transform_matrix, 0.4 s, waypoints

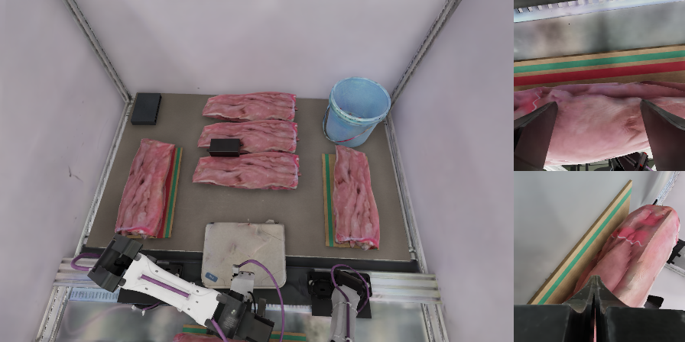R -348 5 59, 30 76 -58, 13 57 81, 0. L -140 7 92, 3 -4 -100, -9 -100 4, 91. Camera -110 -48 968, 47 2 -88, 4 -100 0
right matrix: -0.944 0.126 0.304 -0.348 0.320 0.572 0.755 0.005 -0.079 0.810 -0.581 0.059; gripper: 0.000
left matrix: 0.996 -0.086 0.032 -0.140 -0.084 -0.996 -0.042 0.007 0.035 0.039 -0.999 0.092; gripper: 0.091

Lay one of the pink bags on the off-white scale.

right matrix: -0.943 -0.002 0.333 -0.340 0.274 0.563 0.780 0.008 -0.189 0.827 -0.530 0.053
left matrix: 0.997 -0.066 0.037 -0.139 -0.064 -0.997 -0.045 0.005 0.040 0.042 -0.998 0.094
